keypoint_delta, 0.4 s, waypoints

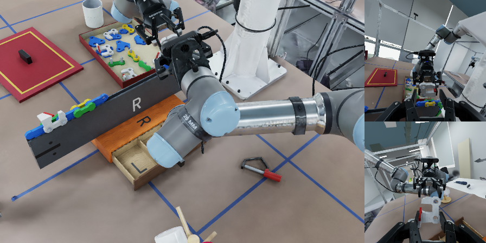R 7 574 782, 41 24 -88, -89 31 -33, 52. L 14 541 727, -29 20 94, 89 -31 34, 59. Camera 904, 5 75 66, 100 -7 0

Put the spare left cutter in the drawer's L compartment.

R501500500464511487535486513 L492507526503496502495499498
